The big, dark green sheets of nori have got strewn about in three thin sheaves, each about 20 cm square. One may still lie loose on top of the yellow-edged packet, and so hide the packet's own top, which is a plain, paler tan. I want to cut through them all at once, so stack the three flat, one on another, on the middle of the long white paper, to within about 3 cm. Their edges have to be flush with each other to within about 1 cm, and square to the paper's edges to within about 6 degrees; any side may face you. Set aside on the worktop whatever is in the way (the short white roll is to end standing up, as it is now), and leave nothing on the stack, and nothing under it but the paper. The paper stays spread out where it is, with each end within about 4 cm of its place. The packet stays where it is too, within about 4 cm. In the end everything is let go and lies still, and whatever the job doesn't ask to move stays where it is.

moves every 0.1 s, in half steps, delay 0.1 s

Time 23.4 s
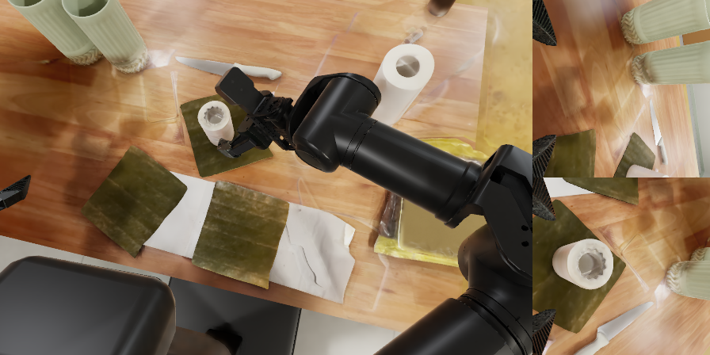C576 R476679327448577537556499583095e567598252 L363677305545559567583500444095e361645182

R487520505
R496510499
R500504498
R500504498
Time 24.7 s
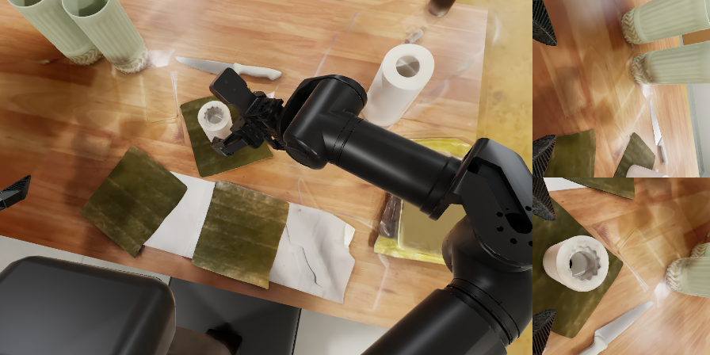C576 R472684330448577537558500582095e564602255 L363677305545559567583500444095e361645182

R466554521
R462560520
R462558520
R469544516
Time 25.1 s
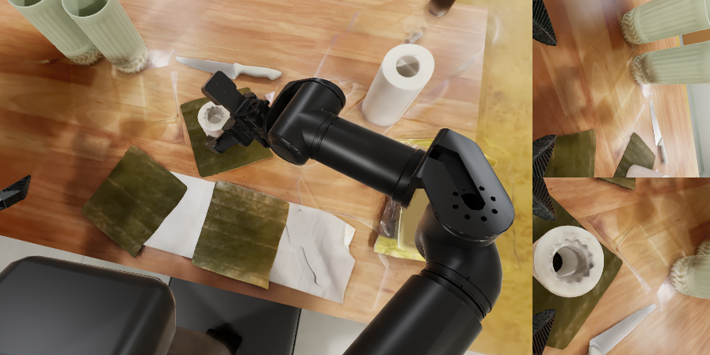C576 R466694335448577538558500581095e557607260 L363677305545559567583500444095e361645182

R476532510
R487516505500502500460
R496506499500502500460
R500500498500500500460
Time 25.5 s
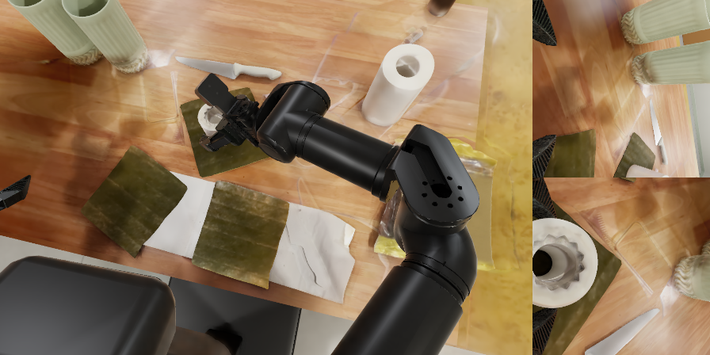C576 R462699337448577538559500581083e553611263 L363677305545559567583500444095e361645182

R498498500500498500476
R500498500500498500478
R500498500500500500478
R500498500500500500478
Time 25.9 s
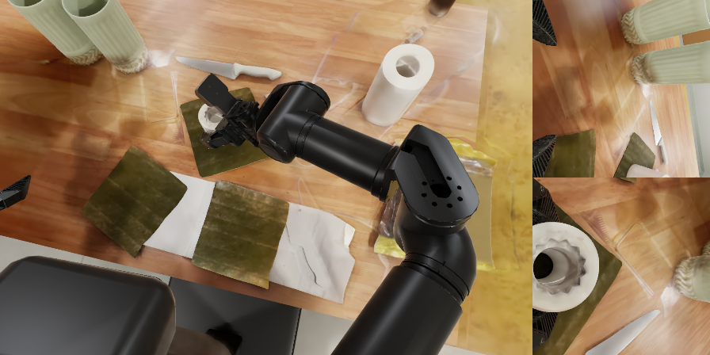C576 R462700336448577537558500581074e553611263 L363677305545559567583500444095e361645182

hold
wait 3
R509486502
R515474502
R548460503
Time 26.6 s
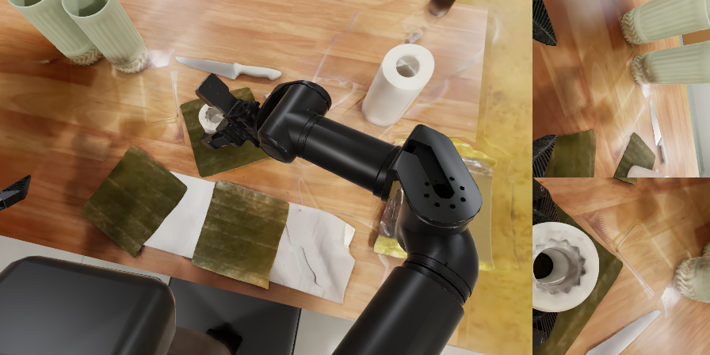C576 R463698336448577537558500581074e554609262 L363677305545559567583500444095e361645182

R577452502
R616468504
R634486502
R644500500
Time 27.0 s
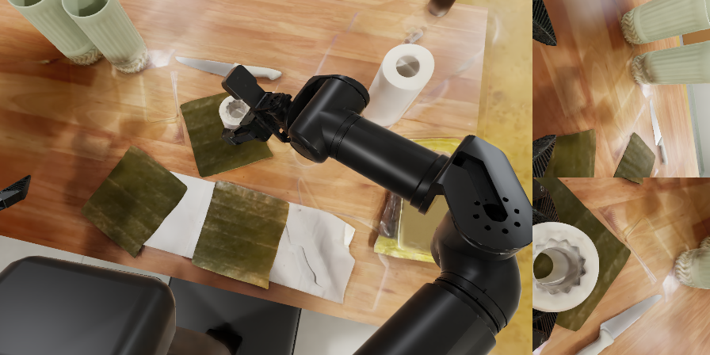C576 R480691335447577536557500582074e564604255 L363677305545559567583500444095e361645182

R640500501
R634504500
R630510501
R595526501
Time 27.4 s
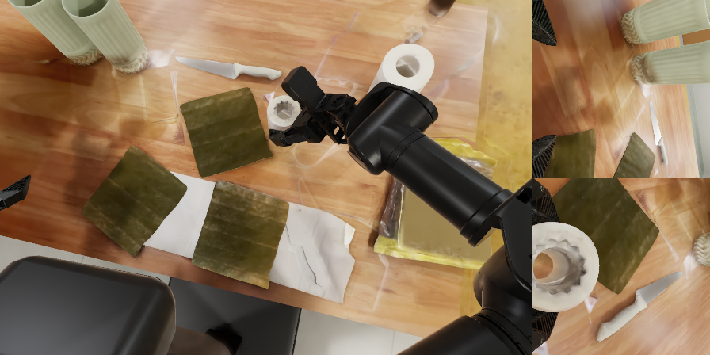C576 R506692334447577536557500582074e573602244 L363677305545559567583500444095e361645182

R565540503
R528542495
R513536495
R501518498
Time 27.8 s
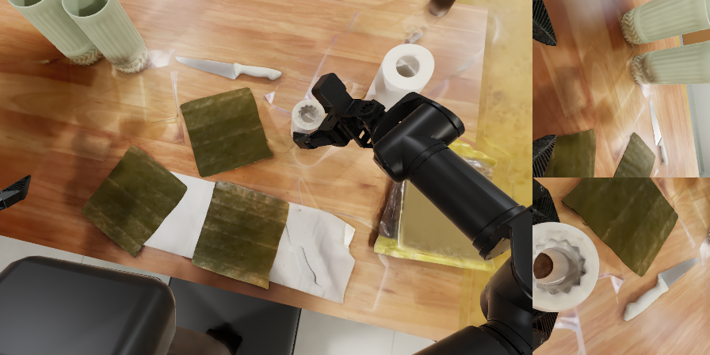C576 R518698335448577537558500581074e576604241 L363677305545559567583500444095e361645182

R500510498
hold
hold
hold
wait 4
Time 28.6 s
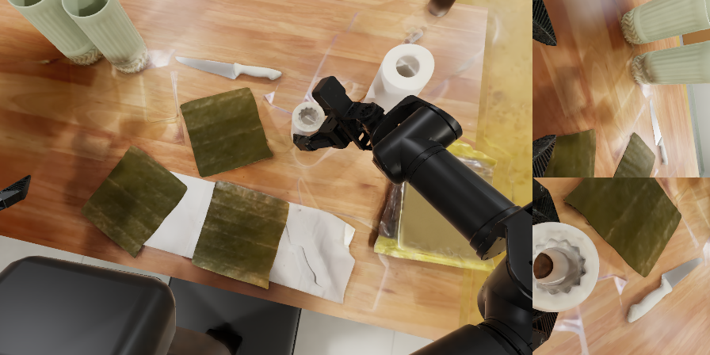C576 R518700334448577537558500581074e575605241 L363677305545559567583500444095e361644183

hold
R500500500500500500522 L505504495498508500460
R500500500500500500522 L510506489498514500460
R507486496500500500519 L520516474497532503460
R514474490500500500509 L531522459493546506460
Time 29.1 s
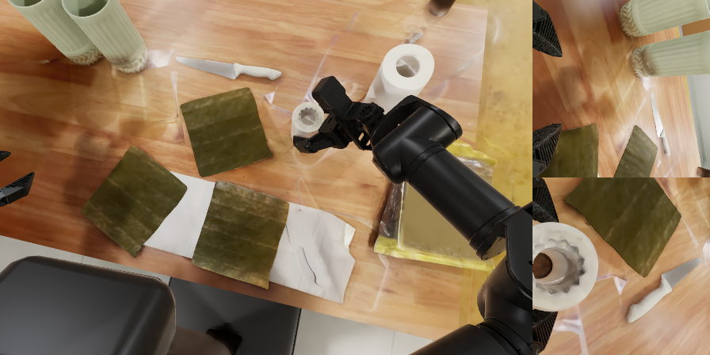C576 R518700334448577537558500581089e576604240 L365678304551559563577500437068e359643183

R534442479 L535530450492556508470
R548416470 L541532447492564508481
R572402468 L540534445494564510491
R587402466 L540534445495566512500
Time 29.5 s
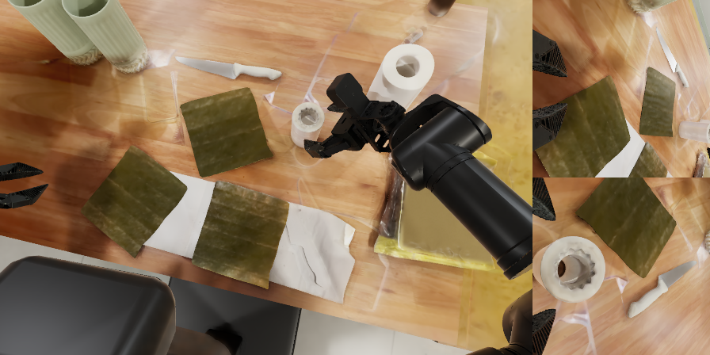C576 R525688328447577536558501582095e580599232 L373683294568565534544501410032e349637188

R612422469 L542534444494566510500e451470551
R624442470 L542530446496566509500
R623458472 L540532443498566511500
R613462474 L540532445500566510500
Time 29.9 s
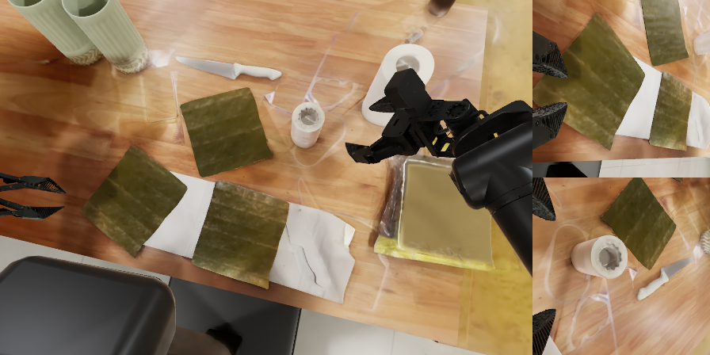C576 R546674321447577536557501582095e585595218 L382689282571571497496500400031e340631199

R580474482 L541532449500564510500e457460570
R551484490 L540532451502562510500e457452576
R521492495 L528550456500548508500
R510496500 L521566466499534504500
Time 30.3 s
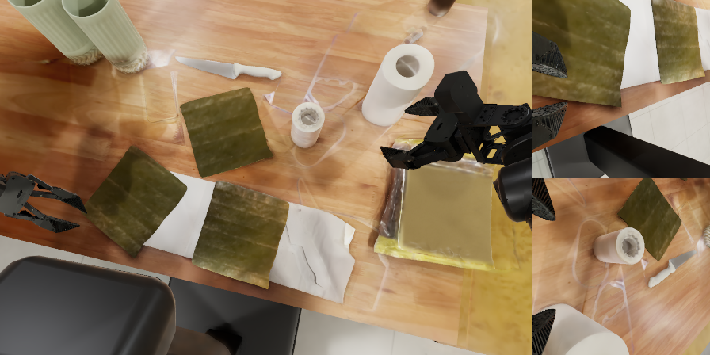C576 R560670318448577537558500581095e586594212 L390696272558576470453501412031e332626212

L512554483500518502500
L505538495500506500500
L500518500e498496515
L500506500e496492509
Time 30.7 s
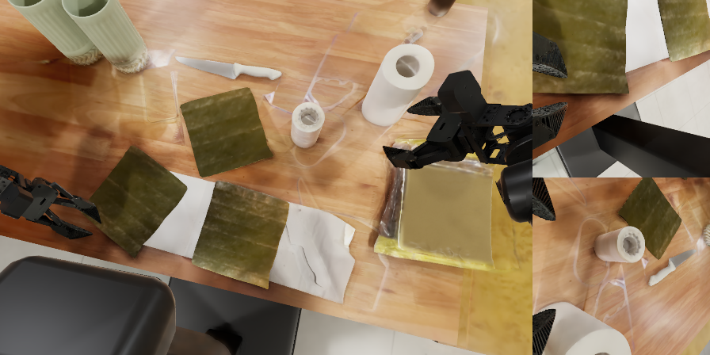C576 R560669318448577537558500581095e586594212 L392706269553577463443500418031e331625219

hold
hold
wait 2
L500510500
L500520500
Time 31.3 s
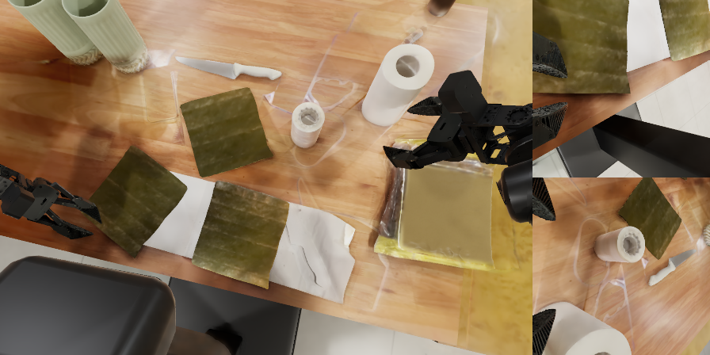C576 R561669318448577537558500581095e586594212 L392707269553577463443500418031e331624220

L500524500
L500520500
L500510500500500500470
L500504502500500502470
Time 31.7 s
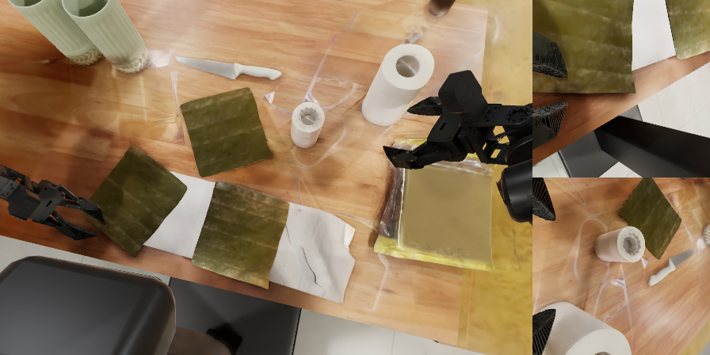C576 R561669318448577537558500581095e586594212 L392711268553576463443500418026e331625222

L499500502500500502479
L500500502500500500492
L500500502500500500492
L500500502500500500492
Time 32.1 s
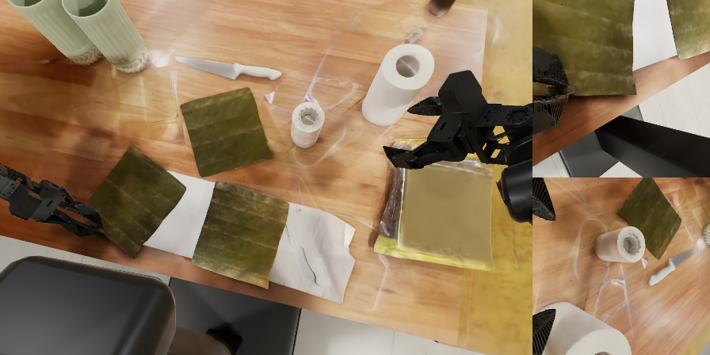C576 R561669318448577537558500581095e586594212 L392711269553577463443500418009e331625222

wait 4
L500486500
L500472502
L503436505
L506408507
L510386516
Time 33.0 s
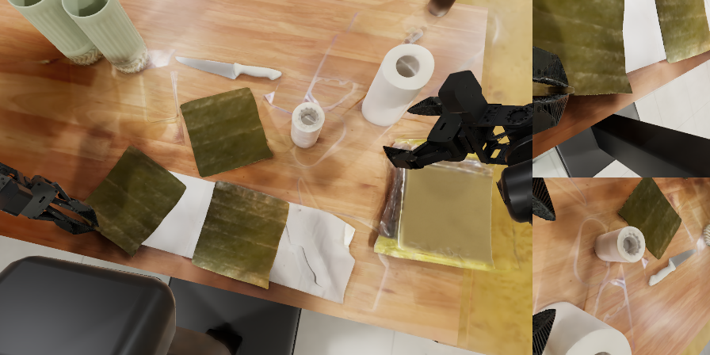C576 R561669318448577537558500581095e586594212 L393701270553576463443499418009e330623220

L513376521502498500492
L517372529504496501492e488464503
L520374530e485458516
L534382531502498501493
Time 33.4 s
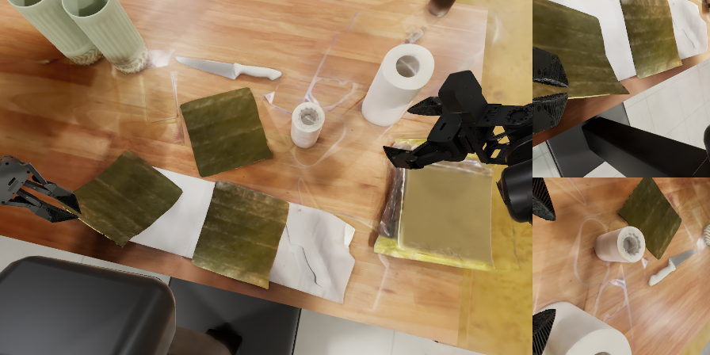C576 R561669318448577537558500581095e586594212 L397675274554576464445500416004e329618219

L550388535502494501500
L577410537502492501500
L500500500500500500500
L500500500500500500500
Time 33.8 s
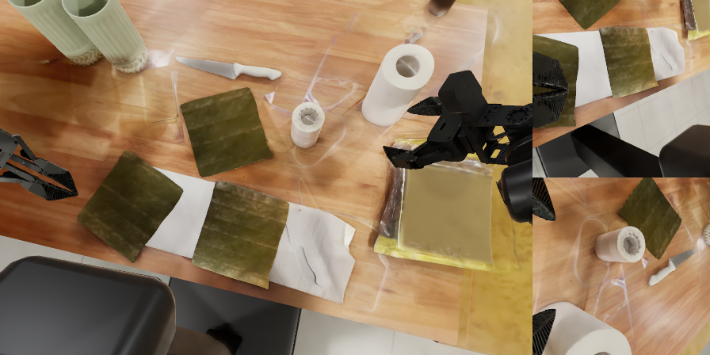C576 R561669318448577537558500581095e586594212 L406657280555576467448500414000e327613228

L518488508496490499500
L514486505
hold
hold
